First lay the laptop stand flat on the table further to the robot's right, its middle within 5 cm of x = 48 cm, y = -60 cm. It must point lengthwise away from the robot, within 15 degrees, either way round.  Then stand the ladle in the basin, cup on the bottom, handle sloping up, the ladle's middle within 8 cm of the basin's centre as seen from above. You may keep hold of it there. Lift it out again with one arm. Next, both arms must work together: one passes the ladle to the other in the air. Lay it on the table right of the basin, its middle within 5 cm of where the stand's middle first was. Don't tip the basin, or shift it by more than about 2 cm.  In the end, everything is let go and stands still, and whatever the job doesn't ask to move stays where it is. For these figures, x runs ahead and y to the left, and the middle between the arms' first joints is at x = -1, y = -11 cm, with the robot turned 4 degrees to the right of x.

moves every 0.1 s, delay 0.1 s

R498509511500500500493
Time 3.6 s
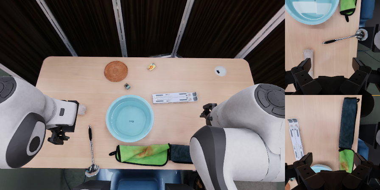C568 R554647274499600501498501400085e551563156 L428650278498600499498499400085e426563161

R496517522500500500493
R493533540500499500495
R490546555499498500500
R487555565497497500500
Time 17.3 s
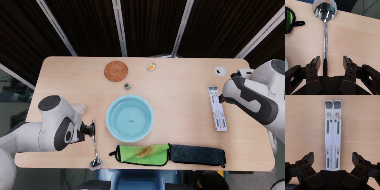C568 R608691316500600499600500503080e571565224 L425702275504598479402499479048e422556205

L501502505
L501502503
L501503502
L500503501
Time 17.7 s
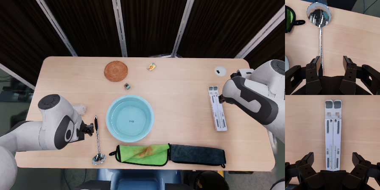C568 R608692316500600499600500503080e571565224 L426702276504598480402500479048e422556206

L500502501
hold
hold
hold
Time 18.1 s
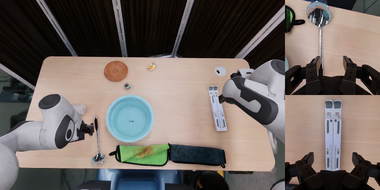C568 R608692316500600499600500503080e571565224 L426703276504598480402500480048e423556207

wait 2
L503502510
L506504521
L510508539
L513513552
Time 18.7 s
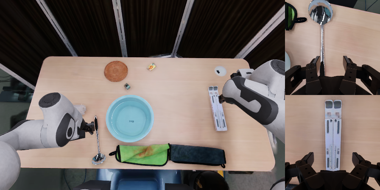C568 R608692316500600499600500503080e571565224 L427703279506598480402502479048e424557210

L512526551499500502500
L510539545
L506546528498500502500
L502548515497500502500
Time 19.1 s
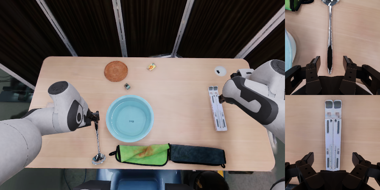C568 R608692316500600499600500503080e571565224 L430707293506598482402502478048e430560223

L500540506
L500531503
L500520503
L500513503
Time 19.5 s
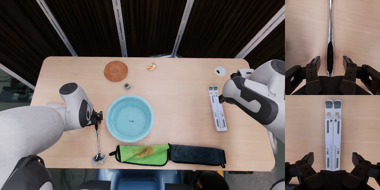C568 R608692316500600499600500503080e571565224 L431719294504598480402499478048e435566235

L501507503
L501503503
L501501502
L502501501
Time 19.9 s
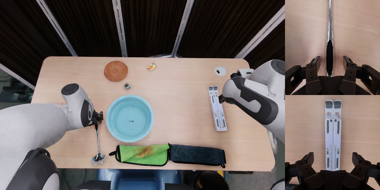C568 R608692316500600499600500503080e571565224 L430722295504598479402499478048e436568238

hold
L502501500
hold
hold
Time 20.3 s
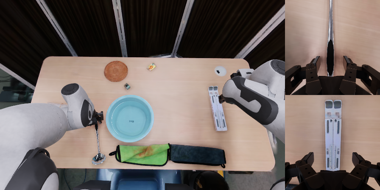C568 R608692316500600499600500503080e571565224 L431722295504598479402500478048e436568238

hold
hold
hold
hold
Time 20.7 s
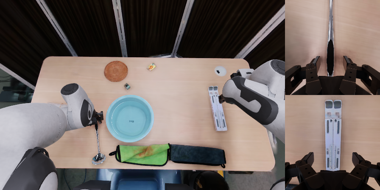C568 R608692316500600499600500503080e571565224 L431722295505598479402500478048e436568238

L500500500500500500460
L500500500500500500460
L500500500500500500460
L500500500500500500466
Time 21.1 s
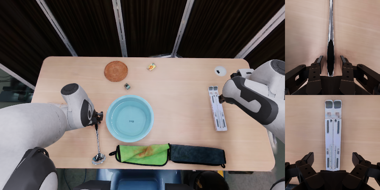C568 R608692316500600499600500503080e571565224 L431722295505598479402500478030e436568238

L500500500500500500475
L500500500500500500483
L500500500500500500483
L500500500500500500483
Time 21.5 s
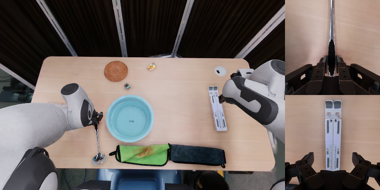C568 R608692316500600499600500503080e571565224 L431722295505598480402500478017e435567238

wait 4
L502488503
L505476505
L503453508503496503490
L500432507505491505490
L496415503508486507490
L493407498510483508490
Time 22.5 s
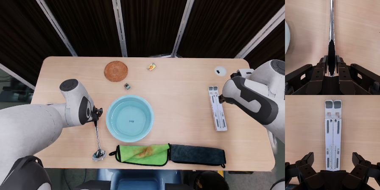C568 R608692316500600499600500503080e571565224 L431713301502599484403498475017e434565232

L495406494511480509490
L498409492512478510490
L507419496513476512490
L514428501515474513490
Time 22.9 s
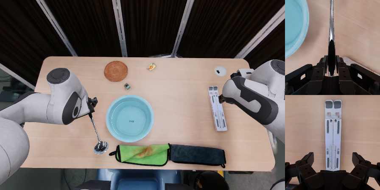C568 R608692316500600499600500503080e571565224 L430688306495600497410494457017e426557213

L521443505515474514490
L523454508515473515490
L524464510515472516490
L524469511516472517490
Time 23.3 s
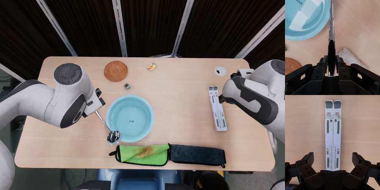C568 R608692316500600499600500503080e571565224 L438671309484598510424494436017e424555201

L524483508516472517490
L524495505517471517490
L519518500516473516490
L516535496515475515490
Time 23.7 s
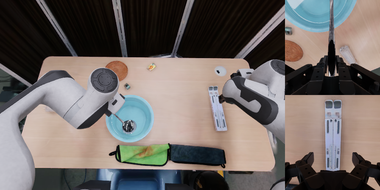C568 R608692316500600499600500503080e571565224 L449667311467593519443496418017e428556202

L508544498510482512490
L503545503506488508490
L498535507504493506490
L497525512504496504490
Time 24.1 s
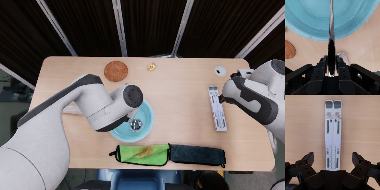C568 R608692316500600499600500503080e571565224 L455681307456588518457498410017e434557211

L498514513505498503490
L498507512505498502490
L497502510505498502490
L496500509505499502490
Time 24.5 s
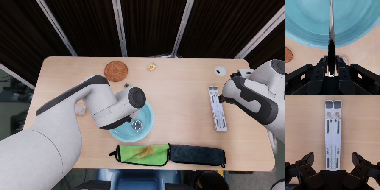C568 R608692316500600499600500503080e571565224 L455688308454587517459497409017e437559218

L495499508505499502490
L495499508505499502490
L494499508505499502490
L494499508505499502490
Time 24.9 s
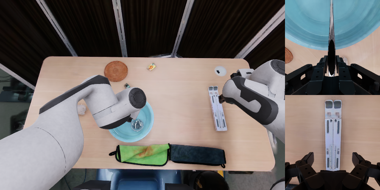C568 R608692316500600499600500503080e571565224 L456690309454587518459497409017e438559219

L494499507505499502490
L494499507505499501490
L494499507504499501490
L494499506504499502490
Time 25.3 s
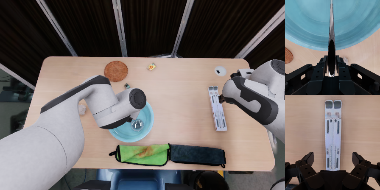C568 R608692316500600499600500503080e571565224 L456690309454587518459497409017e438560220

L494499506504499502490
L494500506504499502490
L494500506504499502490
L494500506504499502490
L494500506504499502490
L494500506504499502490
L495499505504499501490
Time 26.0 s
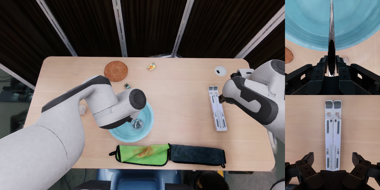C568 R608692316500600499600500503080e571565224 L455691310454587519459498409017e438560220

L496499504
L497498502
L498498501
hold
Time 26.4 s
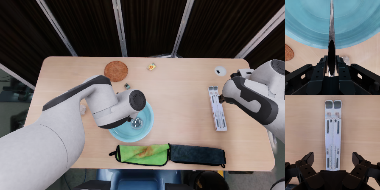C568 R608692316500600499600500503080e571565224 L454691311453586521460500408017e438560221

hold
L501499499
L501499499
L500499499
L500499498
L500499498
L500499498
L500499498
R490491501500505501468 L499484498499499499490
R479481503499509501468 L498469497
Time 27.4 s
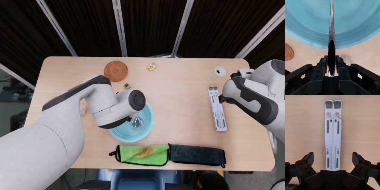C568 R608691316500600499600500503078e571565224 L454691311453586521460501408017e437560220

R466468504498520503471 L491448492497493490490
R455457503496529504481 L483432485495488481490
R449450501494535506490 L496434488493485474490
R447447499494537506500 L512442491493484471490
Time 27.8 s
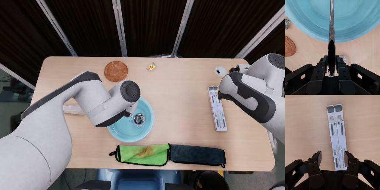C568 R601686319499600499599501484048e568564223 L454680311462591517468504405017e434558213

R446449497494538507500 L542472496492484470490
R446453496494539507500 L567500503491484470490
R444458495493539507500 L584520509490485471490
R442461495493539507500 L592532516490486472490
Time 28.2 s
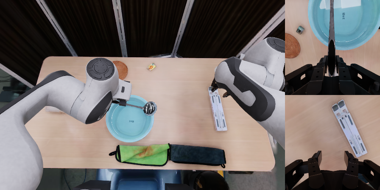C568 R587672322493600496586504449048e562561219 L463668311490599509488507401017e430556205

R439466495493539508500 L589529523492489477490
R437469494493539508500 L584523527493492482490
R436474493493539508500 L569512527495496489490
R435478492493539507500 L556503525497498493490
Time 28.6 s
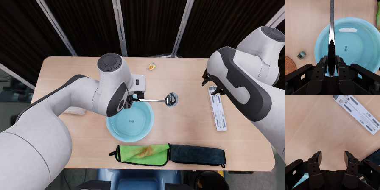C568 R571664323486599496560505421048e558559216 L486675314511599503501503400017e436558216

R433483490493539507500 L538499518498498496490
R433487488493539507500 L525499511497498496490
R432493485494535507500 L516500504497499497490
R432497484495532506500 L511501501497499497490
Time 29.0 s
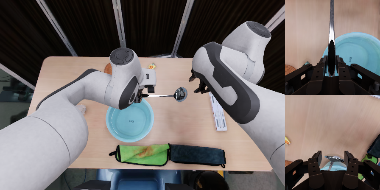C568 R552660325479598497527503404048e555559214 L495675320514599503502503400017e440561222

R443500485497523504500 L510501499496499498490
R453501486498515502500 L510501499496499498490
R471500488499508501500 L509501499497500498490
R484499489500505502500 L507501499
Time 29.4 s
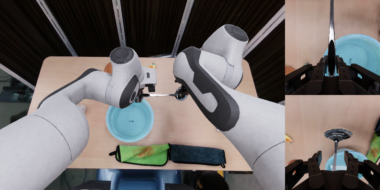C568 R536660323475597498507499400048e552558212 L497675320515599502503502400017e440561223

R493498490501504502500 L504501499
R496497491501504502500
R497497490501504501500
R497497490500503501500
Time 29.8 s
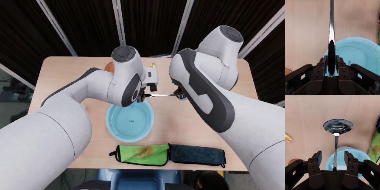C568 R534661323475597498505499400048e551558212 L498676320516599501503500400017e441562224

R498497491
R498497493
R499498496
hold
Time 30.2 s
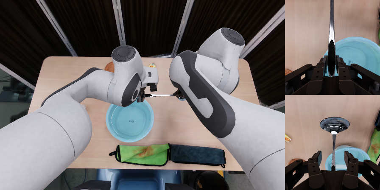C568 R534660321474597499503500400048e550557209 L498676320516599500502500400017e441562224

hold
R499501502
R499501502
R499501502
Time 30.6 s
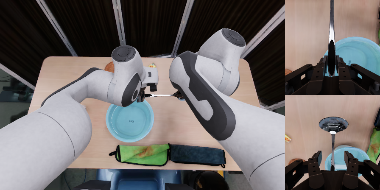C568 R534660320475597499503500400048e550557208 L498676320516599500502500400017e441562224

R499501502
R499501502
R500501502
R500501502
R500501502
R500501502
R500501502
R500500502
R500500502
R500499503
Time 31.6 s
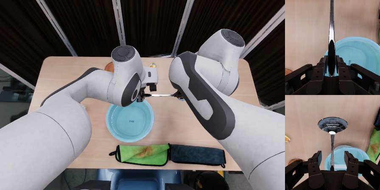C568 R533660320474597499503499400048e550557209 L498676320516599501502500400017e441562224

R500499502
R500499502
hold
hold
R497511499
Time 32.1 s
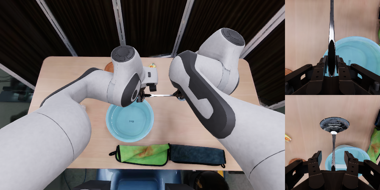C568 R533660321474597499503500400048e550557209 L498676320516599501502500400017e441562224

R494521498500501501500
R491534497
R489544495
R489542494
R489535494
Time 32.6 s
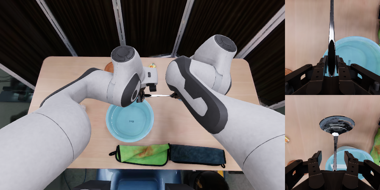C568 R531668322474596499503500400048e551558213 L498676320516599501502500400017e441562224

R492524495
R494515496
R496508496
R497504496
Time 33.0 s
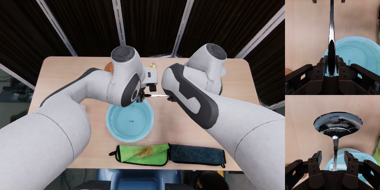C568 R529676322473596498502499400048e552560217 L498676320516599501502500400017e441562224

R497502495
R498501495
R498501494500501501460
R498501494500501501460
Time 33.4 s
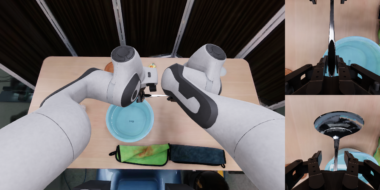C568 R529677322473596498502499400047e552560218 L498676320516599501502500400017e441562224

R498501495500501500460
R500500496500500500464
R501498497500500500474
R502497498501500500484
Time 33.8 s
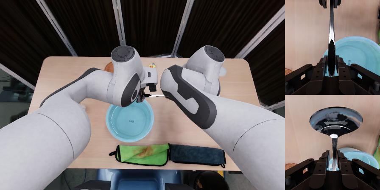C568 R528678321473596498502499400013e552560218 L498676320516599501502500400017e441562224

R503496499501500500491
R503496499501500500491
R503497500501500500491
R502498500
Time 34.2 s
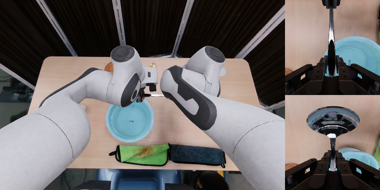C568 R528677320473596499501499400009e552560217 L498675320516599501502501400017e441561224

R501498500 L500502500
L499503500
L499503500
L499503500
L499503500
L499503500
L499503500
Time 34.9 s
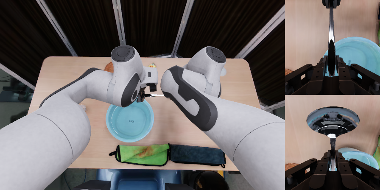C568 R528677320473596499501500400009e552559216 L498675320516599501502501400017e441561223

L499503500
L499503500
L499503500
L499502501
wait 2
L499500501500499500538
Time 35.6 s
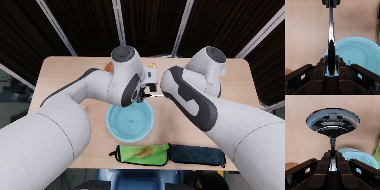C568 R528677320473596499502500400009e551559216 L498676320516599500502500400017e441562224

L500500501500499500538
L500500501500500500537
L501498502500500500528
R498503500 L504495502501500500519
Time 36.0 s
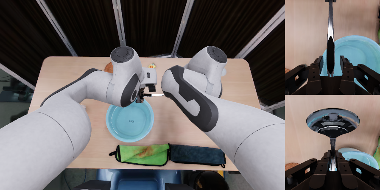C568 R529676320473596500501500400009e551559216 L497677319516599500503499400041e441562224

R498504499 L504494501501501500510
R498504499 L504494501
R498504499 L503495501
R498503499 L502496501
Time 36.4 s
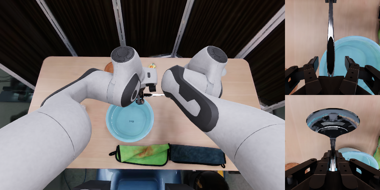C568 R529676320473596500501500400009e551559216 L498676320516599500503499400055e441562224

R498503500 L500497500
R498502500
R498502501
R498501501
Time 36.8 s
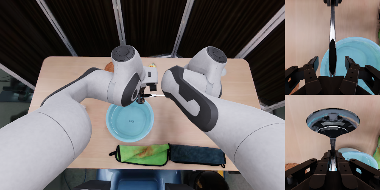C568 R529677320473596499501500400009e552559216 L498676320516599501503500400055e441562224

R510503507 L487494498
R522505514 L476487498
R541510525 L456477497
R557515535500500499491 L439469496
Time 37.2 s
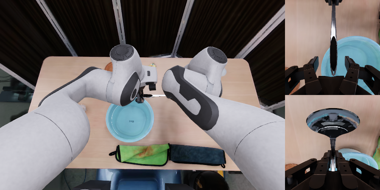C568 R531678321472596499502500400009e553560218 L496674321516599501503501400055e440561223

R565526539 L434467494
R566536540500498498491 L437468492
R552552533 L451476489
R539564528 L464483489
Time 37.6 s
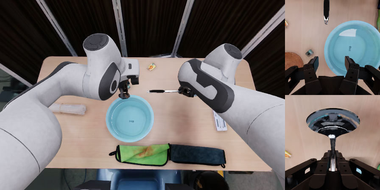C568 R548684329473596500501500400009e558564227 L479664322515599501505501400055e434558216

R522572520 L477491489
R512575515 L484496491
R507567511 L489500492
R505558510 L492502493
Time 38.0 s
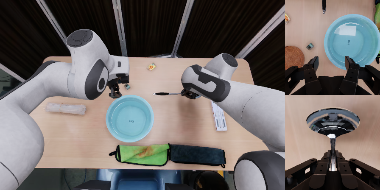C568 R554705332472596499502499400009e565572239 L472660321516599502505501400055e432557212

R505543510 L493502494
R506532511501499497491 L494502494
R506520511501499497491 L494502495
R506514510501499497491 L494501496
